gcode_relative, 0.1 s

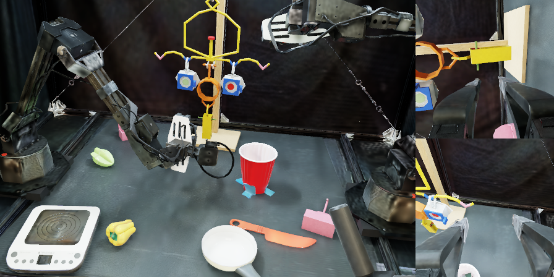R 145 -182 385, 89 9 -45, 14 -99 8, 53. L 147 41 115, 94 -29 -15, -15 3 -99, 21. Camera -808 -98 618, 88 9 -47, 12 -99 4

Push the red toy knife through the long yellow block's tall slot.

T1 G91 G1 X0.0 Y0.0 Z0.0 A0.0 B0.0 C0.0 S53.1
T2 G91 G1 X-11.6 Y-8.3 Z-1.5 A0.4 B4.1 C-0.1 S25.2
